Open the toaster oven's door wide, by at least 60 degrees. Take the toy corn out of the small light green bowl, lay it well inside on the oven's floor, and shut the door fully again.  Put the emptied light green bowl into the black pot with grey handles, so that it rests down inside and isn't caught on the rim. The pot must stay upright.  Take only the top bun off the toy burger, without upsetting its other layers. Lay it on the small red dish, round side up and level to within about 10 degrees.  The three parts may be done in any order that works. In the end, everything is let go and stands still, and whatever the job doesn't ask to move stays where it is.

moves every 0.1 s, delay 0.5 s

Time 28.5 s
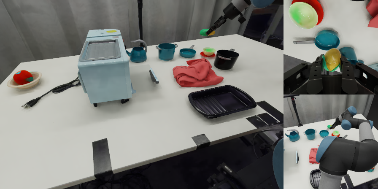C539 R593561467444578527453497412030

R408498439501470513490
R408499438501470513490
R408499438501470513490
R408499438501470513490
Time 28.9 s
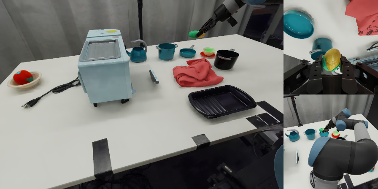C539 R574560455433573514473494404030

R408499438501470513490
R409500438501471513490
R409501439501471513490
R409505442500472513490
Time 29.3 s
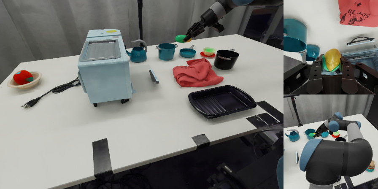C539 R550562439424564494501493400030

R410508445499473513490
R414512453498476512490
R418515459497478512490
R422520467496481512490
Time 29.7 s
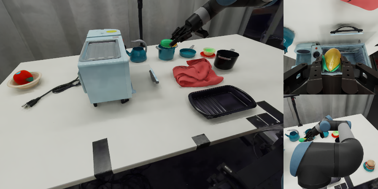C539 R531562426421557478524495403030

R424523473494484512490
R428525478494486511490
R432527482493488511490
R444523487494491509490
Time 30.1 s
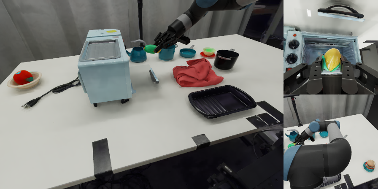C539 R510564413423549460545498411030

R455519490495493507490
R469513493497495505490
R481508495498497503490
R489504497
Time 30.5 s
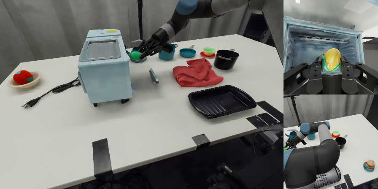C539 R492569406425539447558499418030

R494502498
R497500498
R498500499
hold
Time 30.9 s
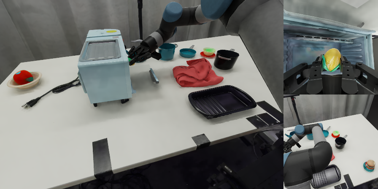C539 R480574404426532441563500422030

hold
hold
hold
hold
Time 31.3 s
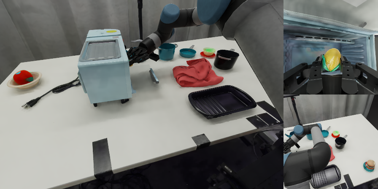C539 R478575403427531440564500423030

R494500495
R488501489
R477502481
R469501475
R463500470
R460499468
R459499467
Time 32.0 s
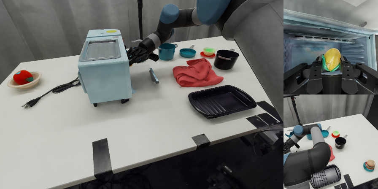C539 R477575402427531439564500423030

R459499466
R463501470
R467502473
R473504478
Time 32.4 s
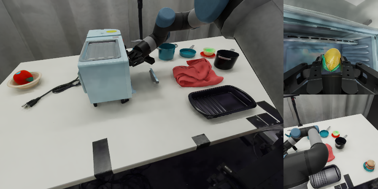C539 R470577396427531439564499423030

R477506481
R482507485
R485507488
R490504492
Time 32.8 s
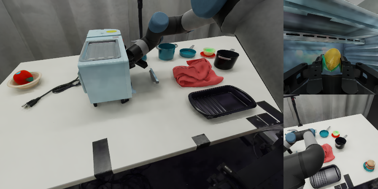C539 R461578388427531439564499423030

R494502495
R497500497
R498499498
R499498499
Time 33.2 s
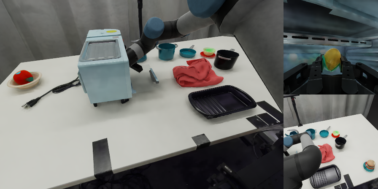C539 R456580384427531439564499423030

R500497500
R500496501
R501497501
R501497501
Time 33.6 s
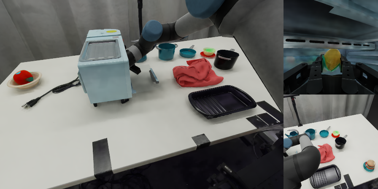C539 R454582383427531439564500423030

hold
hold
hold
hold
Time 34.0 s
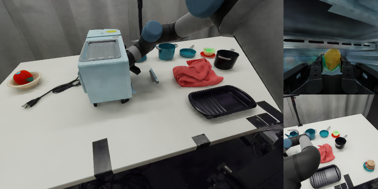C539 R454582383427531439564500423030

hold
R500501501500500500526
R500501501500500500526
R500501501500500500526
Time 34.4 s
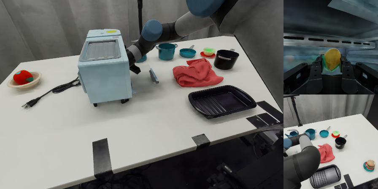C539 R454581382427531439564500423030

R500501500500500500526
R500502500500500500526
R500502500500500500513
R500502500
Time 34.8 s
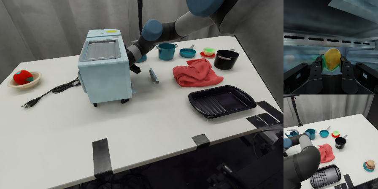C539 R454581383427531439564500423030

R500502500
R500502500
R500502499
R500502499
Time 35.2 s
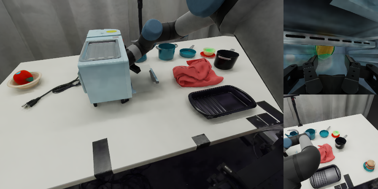C539 R454581383427531439564500423056

R500502499
hold
R506497504
R511493508
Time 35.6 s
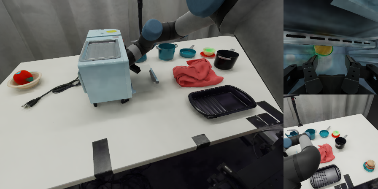C539 R454581383427531439564500423056

R520488516
R527484522
R540481529500502499500
R551480534501504498500
R561479533503508496500
R567476531505512494500
R560477525505512494500
R552480519505511494500
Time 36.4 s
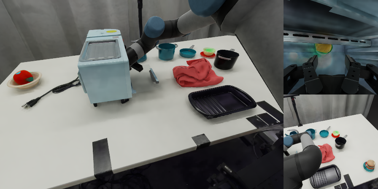C539 R458579386427531439564500423056

R536484512504508496500
R522488507503505497500
R512490504502503499500
R506492502
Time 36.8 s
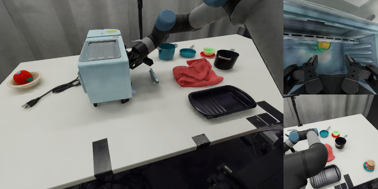C539 R473575395424535445558499419056

R503493502
R501493501
R500493501
R500495501
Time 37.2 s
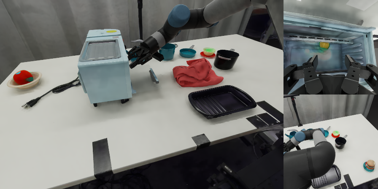C539 R481573397422539451553499415056

R499497500
hold
hold
hold
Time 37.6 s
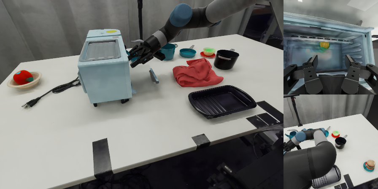C539 R482572398422539452552500415056

hold
hold
R508503497501501497460
R516504494502502495460
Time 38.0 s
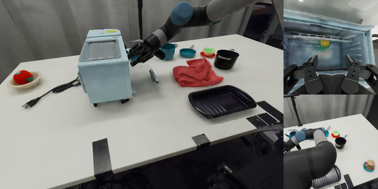C539 R482571398421539452552500415056

R537508488505504489460
R555510483508506484490
R572513477510508479460
R584516473512509476465
R589518472512509475479
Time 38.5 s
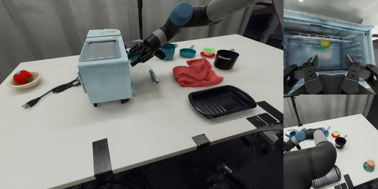C539 R482571398422540452552500415056

R590520472512509475484
R583525476511507479487
R577530479509505482494
R561535484507503487500
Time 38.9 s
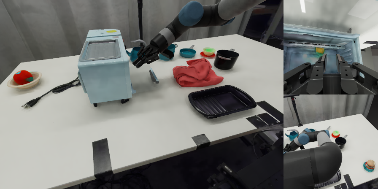C539 R493573394425551458549499413019

R547538487505502490500
R529542491503501494500
R516544493502501496499
R504542494
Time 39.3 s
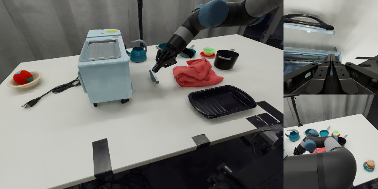C539 R517579387436570470542499409001

R496540494
R488531494
R483523494
R478516493
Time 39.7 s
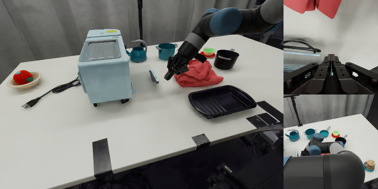C539 R526587384440576474540500408001

R475511493
R479503494
R483496495
R489486496498499502499
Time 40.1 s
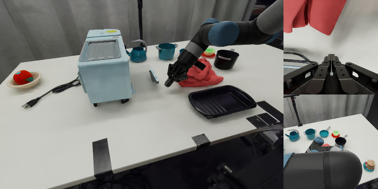C539 R526596383441577475540500408001

R492477498498499503499
R492463498497499507499
R489453498496500510499
R484445498495500513499
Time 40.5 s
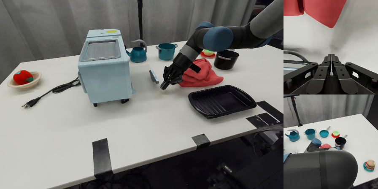C539 R520597382441577475540500408001

R480441498494500514499
R473441497495500514499
R467442497495500512499
R460447496497500509499
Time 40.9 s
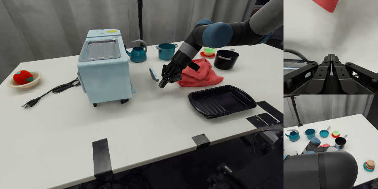C539 R519593381440575473540499408001

R455451494498500506499
R451458492499500503499
R449464491
R451472491
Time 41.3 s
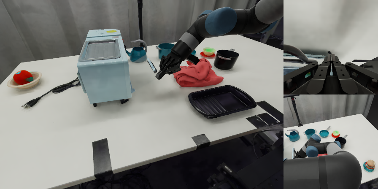C539 R515580380432567470540499408001

R454479491
R462485493
R469489494
R476493496
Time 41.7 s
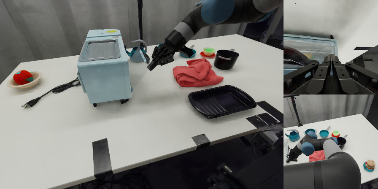C539 R505568379428562468540499408001

R481496497
R486498498
R488499498
R492501499
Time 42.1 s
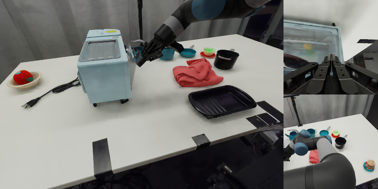C539 R493562377428562468540499408001

R494502499
R496502500
R498502500
R498502500
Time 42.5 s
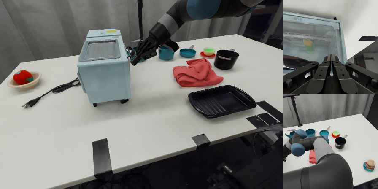C539 R489561376428562469540499408001

R499503500
R499503500
R499502500
hold
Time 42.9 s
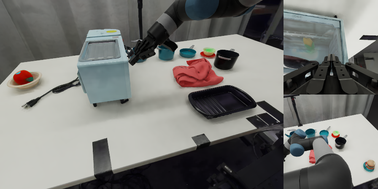C539 R488561375428562469540500408001

hold
hold
hold
hold
R508498502
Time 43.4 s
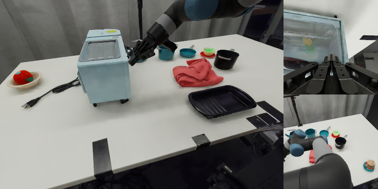C539 R488561375428562468540499408001

R517496503
R536492510501499499499
R552488516502497498499
R566488533506492493529
R575489547510487489529
R578493563514481483529
R579498573517477480529
R579501580519474477523
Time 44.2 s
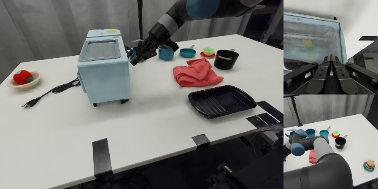C539 R492561377429562468540499409001

R578503584520472475508
R578504586520471474500
R578505587520471474500
R578505588520471474500
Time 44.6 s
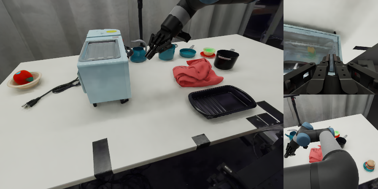C539 R507559387437570466549502413015

R578505588520471474500
R578504589520472474500
R578504589520472474500
R578504589520472474500
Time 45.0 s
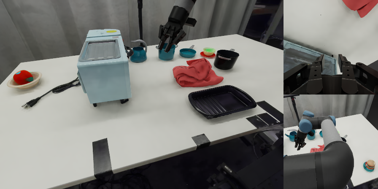C539 R525560406460586468568504426030

R578504589520471474500
R578503589520471474500
R578503590520471473500
R577506587520473474500
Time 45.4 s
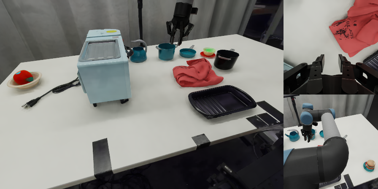C539 R545561430490597479585498448030

R577509584519474475500
R572516571516479480500
R567523559513483483500
R562532544509488488500
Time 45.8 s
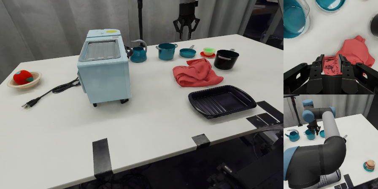C539 R562562452514599497594486468030

R558540533506492492500
R549540521503495495500
R541538513501497497500
R529528507
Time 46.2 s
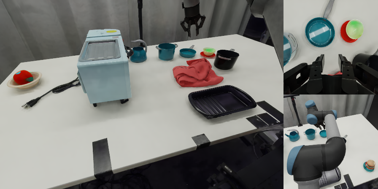C539 R577564469529595515595473483030

R519519503
R512512501
R508507500
R506505500
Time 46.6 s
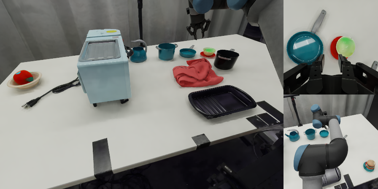C539 R590572479535591523594467489030

R505504499
R504503499
R503502499
hold
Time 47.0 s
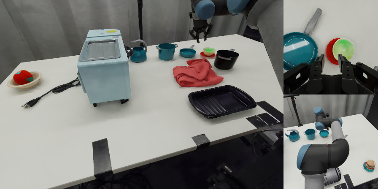C539 R595577480535590524593466490030

hold
hold
hold
hold
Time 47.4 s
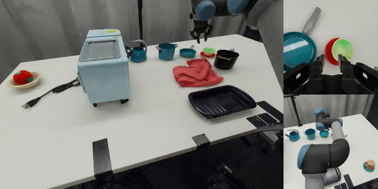C539 R596578480536590524593466490030

R502507503
R506515505
R511527508
R515536511
R516538511
R516538511
R514533510
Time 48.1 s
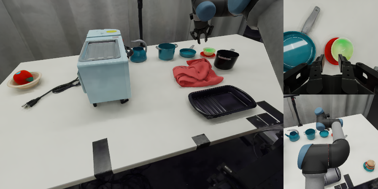C539 R597579480536590523593465490030

R512528509
R508519506
R505511504
R502506503
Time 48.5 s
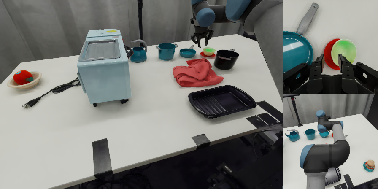C539 R599586482536590523593465490030

R501502502
hold
hold
hold
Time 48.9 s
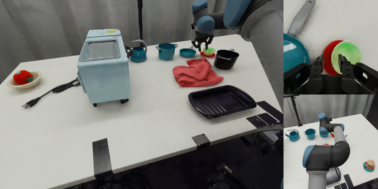C539 R603594484536590523593465490030

hold
hold
hold
hold
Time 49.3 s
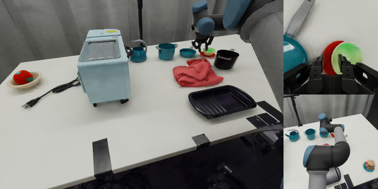C539 R603595484536590523593466490030

R500500500500500501470
R500500500500500501470
R500500500500500501470
hold
R500499500500500500477
R500499500500500500491
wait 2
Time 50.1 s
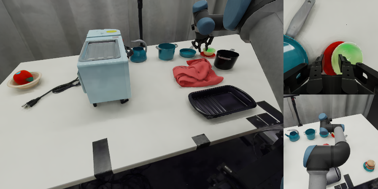C539 R603595485535591524594466490023

hold
hold
hold
hold
